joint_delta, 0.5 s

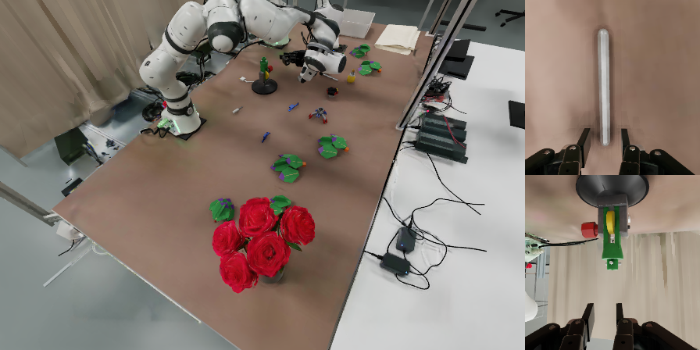R joints 13 46 25 -83 40 76 48, 322 -59 243, -93 29 -24, -29 -96 -2, 28. L joints -69 26 35 -132 -36 150 9, 444 267 21, -2 -5 -100, -22 -97 5, 35. Camera 859 -1159 866, -32 51 -80, 86 50 -3

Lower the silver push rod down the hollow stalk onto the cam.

R500500500500500500500501 L501514499510499498498499
